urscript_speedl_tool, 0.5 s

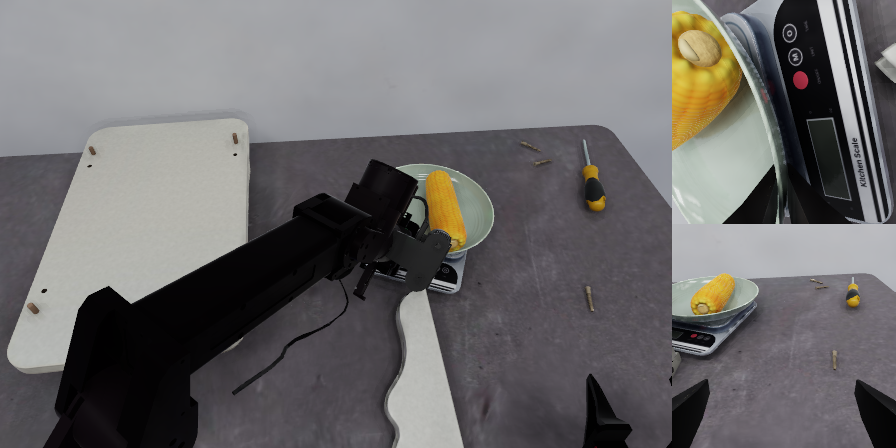R 308 466 189, -2 21 98, 100 3 1, 88. L 96 543 443, 39 75 54, -44 67 -60, 6. Camera 605, 0 75 66, 100 0 0

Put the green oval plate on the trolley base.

speedl(in_tool([0.000, 0.000, 0.000, 0.00, 0.00, 0.00]), a=5) # right
rq_move(0) # right
speedl(in_tool([-0.039, -0.045, -0.109, -0.01, 0.01, -0.01]), a=5) # left
rq_move(255) # left
